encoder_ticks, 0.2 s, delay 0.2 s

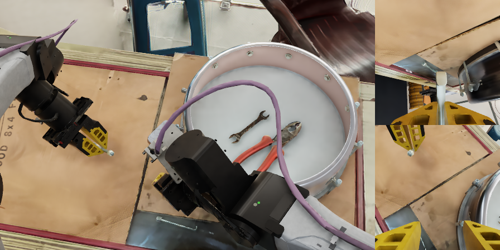R joints 59 93 76 -28 9 -1, 257 66 204, 50 52 -69, 79 -60 12, 39. L joints 3 114 91 -84 37 -50, 319 222 125, -21 -62 -76, 87 -48 14, 5. Camera -34 -10 888, 48 8 -87, 12 -99 -3
2721,3106,2916,1733,2152,2040,39,2078,3350,3085,1088,2474,1480,5

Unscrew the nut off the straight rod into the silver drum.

2755,3306,3137,1729,2134,1968,40,2083,3344,3102,1054,2511,1506,0
